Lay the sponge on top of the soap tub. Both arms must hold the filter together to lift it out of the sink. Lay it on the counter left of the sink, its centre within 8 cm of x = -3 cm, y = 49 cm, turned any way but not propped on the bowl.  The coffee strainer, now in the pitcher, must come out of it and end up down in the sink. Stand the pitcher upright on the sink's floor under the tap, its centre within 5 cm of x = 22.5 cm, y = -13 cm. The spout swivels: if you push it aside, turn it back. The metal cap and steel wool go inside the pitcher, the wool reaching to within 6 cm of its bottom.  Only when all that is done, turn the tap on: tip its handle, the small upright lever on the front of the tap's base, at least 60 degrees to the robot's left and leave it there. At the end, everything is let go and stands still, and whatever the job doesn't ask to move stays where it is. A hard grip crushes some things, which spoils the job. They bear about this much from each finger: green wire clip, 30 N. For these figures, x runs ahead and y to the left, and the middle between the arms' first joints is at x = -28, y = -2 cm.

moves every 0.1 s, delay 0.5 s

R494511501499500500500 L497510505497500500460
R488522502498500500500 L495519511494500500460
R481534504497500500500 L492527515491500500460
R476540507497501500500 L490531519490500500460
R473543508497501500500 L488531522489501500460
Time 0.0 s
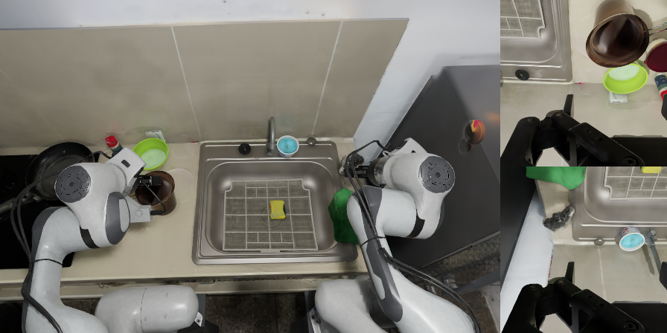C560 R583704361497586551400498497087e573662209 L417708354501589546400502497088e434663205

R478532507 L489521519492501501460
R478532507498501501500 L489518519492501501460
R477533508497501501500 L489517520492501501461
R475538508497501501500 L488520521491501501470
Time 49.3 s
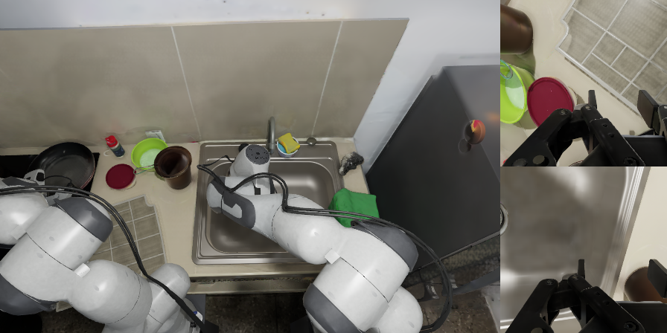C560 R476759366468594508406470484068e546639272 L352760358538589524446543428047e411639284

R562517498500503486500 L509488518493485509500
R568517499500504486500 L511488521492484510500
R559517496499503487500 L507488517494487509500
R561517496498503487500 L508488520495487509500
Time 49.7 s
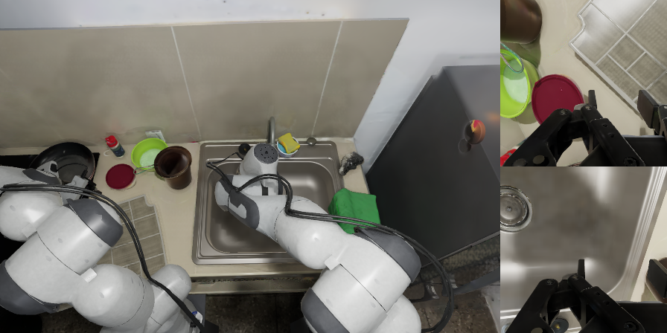C560 R487759370474596513404475488068e545640269 L359760365533591524454537419047e416638283

R564516498498503487500 L508488521494485509500
R570516501499504486500 L510487524493483510500
R561517498498503488500 L506487520495487509500
R557517495497503489500 L509486524495486510500
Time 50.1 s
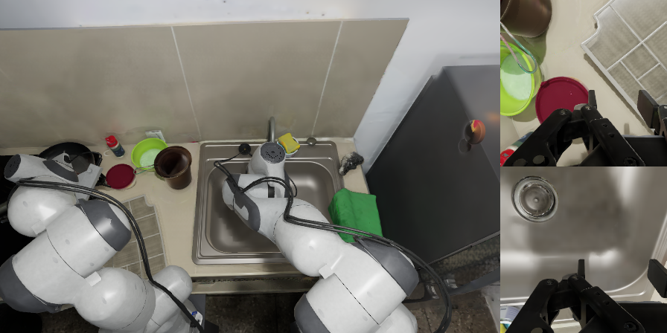C560 R498759374481597518402483491068e543641265 L367760371528594520463530412047e419637283

R553517494497503490500 L511486528495484510500
R550516493497502490500 L510486529495483510500
R542516491496502491500 L514485535495482510500
R535516488496501493500 L515485539495481510500
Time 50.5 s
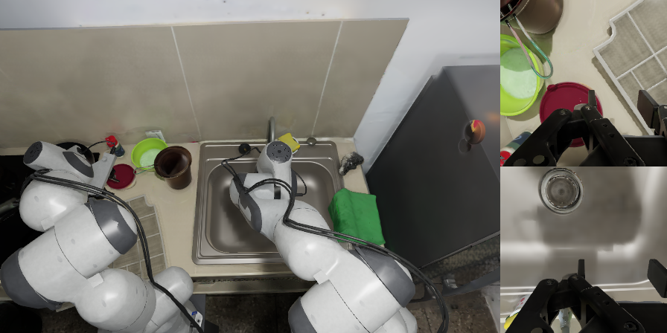C560 R509759378489597522401490494068e541642263 L373760376523596516473522406047e422637284

R529517486496501494500 L511485539496483510500
R527517485495500494500 L510487540496484509500
R526517485495500494500 L507489537496485508500
R526517485495500495500 L504490534496486507500
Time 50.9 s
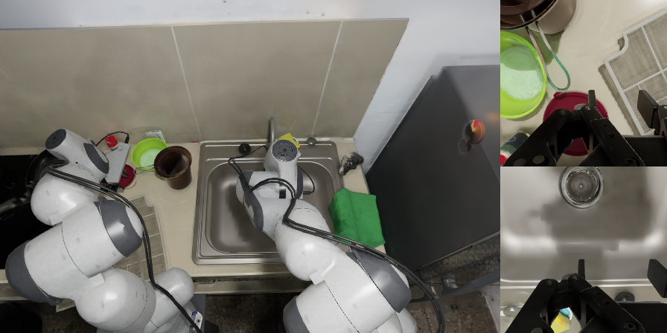C560 R517759381494597524400495497068e539643263 L381760381517598511484513402047e423637285

R523515487495501496500 L502489532497488506500
R515510491497501497500 L499489529498490505500
R507505495 L497488526499491505500
Re503498501 L495488524499493505500
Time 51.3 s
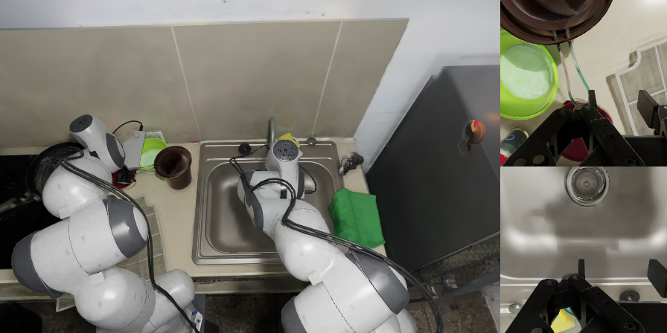C560 R519759381496597524400496497068e538643262 L390759388509599506499506400047e425638287

R498499500e503498501 L494488522499493505500
R497498500 L494488522500494505500
R496499500 L494488522500494505500
R495499500 L494488522500495505500
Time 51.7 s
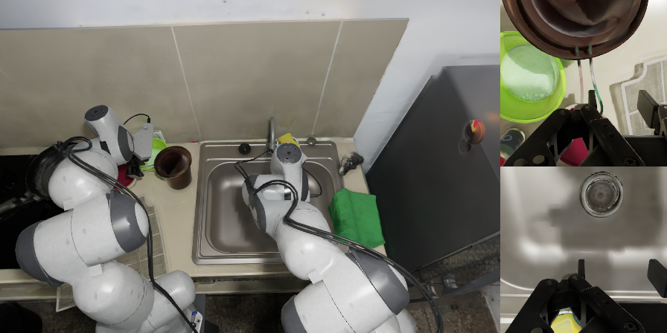C560 R525763377500598520400500498068e538643262 L395759393506600502508501400047e424639291

R495499499 L492488519501496505500
R495499500 L490488518501497505500
R496499500 L488489516502497505500
R498500500 L487488515502497505500
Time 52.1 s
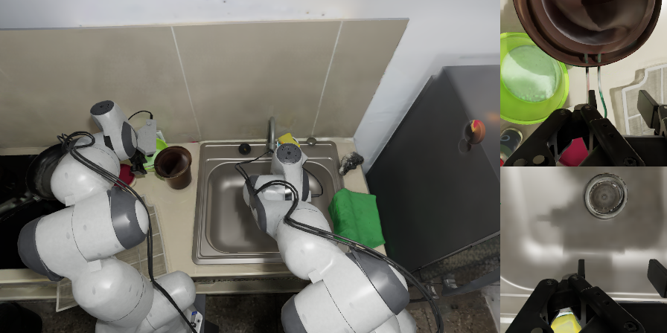C560 R526763377501598520400502497068e538643263 L397759396506600499513499401047e423640293

L488488514502498505500
L488488514502498505500
L490490513502498504500
L494493509
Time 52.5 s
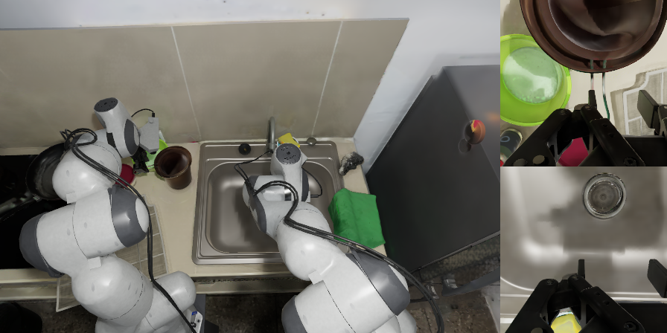C560 R525763377501598520400501498068e539643262 L399759397505600498515497401047e423640294

L497498505
hold
hold
L501501498
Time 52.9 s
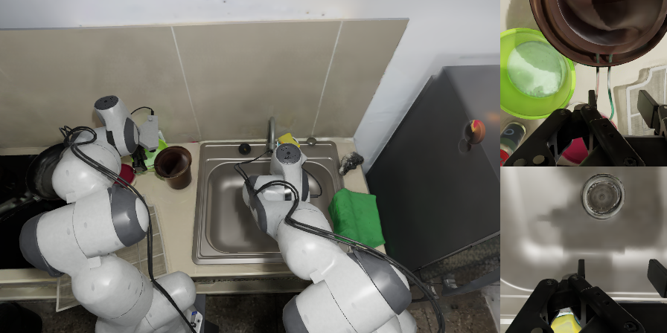C560 R525763377500598520400501498068e539643262 L397757399502600499516499401047e423640295

hold
hold
hold
hold
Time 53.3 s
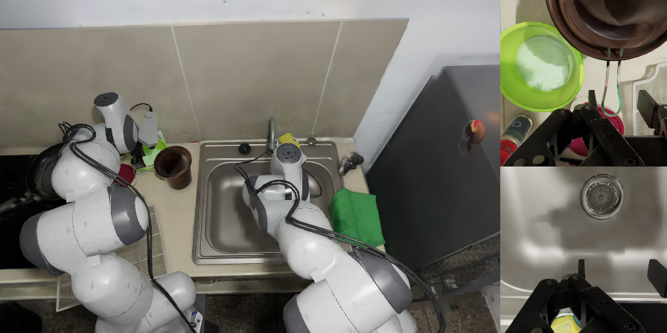C560 R525763377500598520400500498068e539642263 L395756401500600500518500402047e423640295

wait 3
R512501504500499502500 L502508498
R524502507500499504500 L503517497
R538504510499498506500 L503525497
R545507511499498508500 L502531498
R546510510498497510500 L501534501
R532510507499498508500 L500528502
R531510507499498509500 L499525503
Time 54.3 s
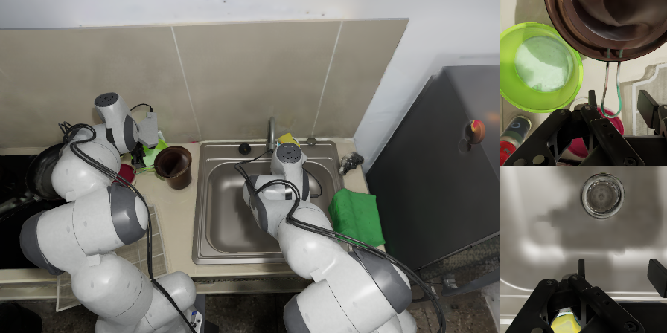C560 R526763378500598520400500498068e540642263 L396757401501600500518500402047e422641296

R533509508499498508500 L498523503
R540508510500498509500 L497524502
R533507508500498507500 L497520502
R534508510500498508500 L497520502
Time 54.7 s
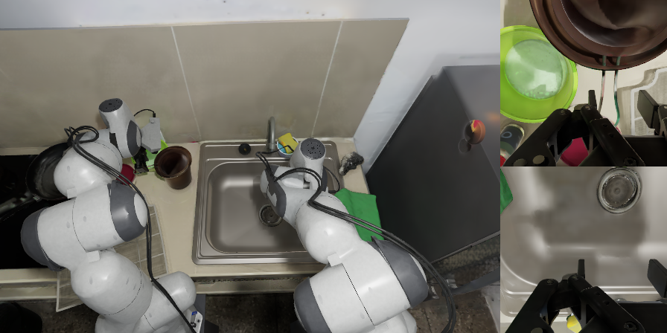C560 R539763381495598520400495497068e545640268 L397763400501600498517498401047e421642298

R535509511500498508500 L497519502
R539507514500498509500 L497520502
R531505514500498508500 L497517501
R529506520501498508500 L497513501
